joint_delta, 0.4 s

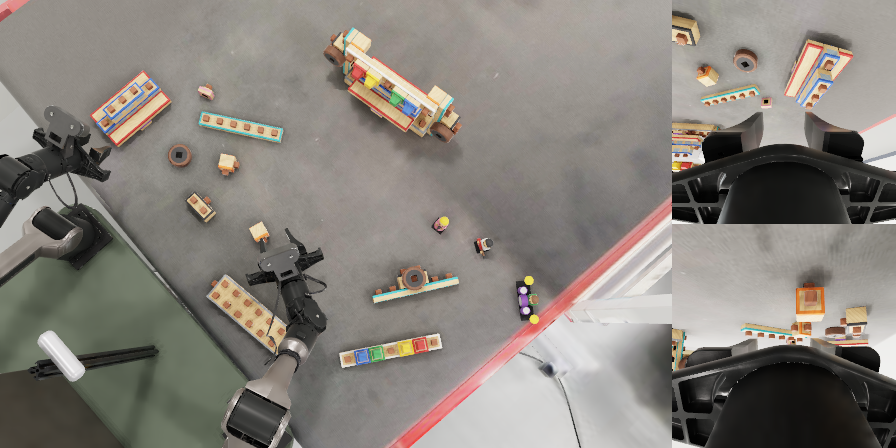R joints 22 108 -45 -72 -44 38, 323 -18 86, 29 80 -53, -94 34 0, 50. L joints 15 44 -42 0 61 -1, 182 347 207, 55 13 -82, -26 97 -2, 45. Camera 304 -226 1498, 10 10 -99, 74 -68 0

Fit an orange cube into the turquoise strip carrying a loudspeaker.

R515499510514467476499 L503520500510456508501
